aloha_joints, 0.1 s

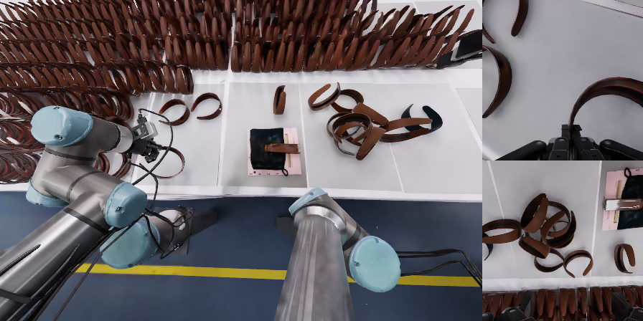R joints 45 -126 110 -95 -71 -41, 374 -368 431, 48 -1 -88, 1 100 0, 87. L joints 72 -124 152 -132 -85 -134, 305 362 114, 25 0 -97, -87 -45 -22, 6. Camera 107 6 644, 29 5 -95, 7 -100 -3
[1.249, -2.156, 2.650, -2.298, -1.489, -2.345, 0.07, 0.777, -2.207, 1.928, -1.663, -1.235, -0.720, 1.00]

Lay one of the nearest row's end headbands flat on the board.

[1.480, -1.994, 2.680, -2.570, -1.812, -2.167, 0.00, 0.777, -2.207, 1.928, -1.663, -1.235, -0.720, 1.00]
